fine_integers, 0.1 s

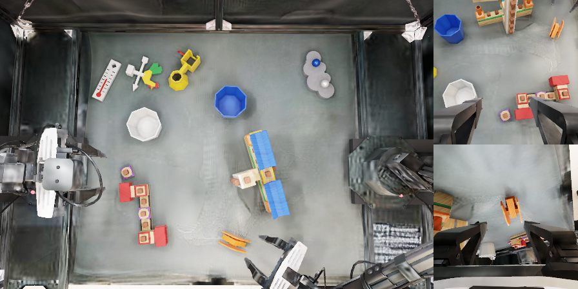R -204 -97 87, 26 54 -80, -82 56 11, 56. L -7 239 273, 0 -58 -81, -100 0 1, 56. Camera -8 10 864, 10 -1 -100, 1 -100 1
-20390,-9667,8723,-11633,23035,5188,5638,-657,23915,27277,18656,-18615,5934,5604

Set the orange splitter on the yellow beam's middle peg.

-21059,-9221,8664,-13436,21432,5242,5652,-556,23608,27112,18774,-18756,5867,5654
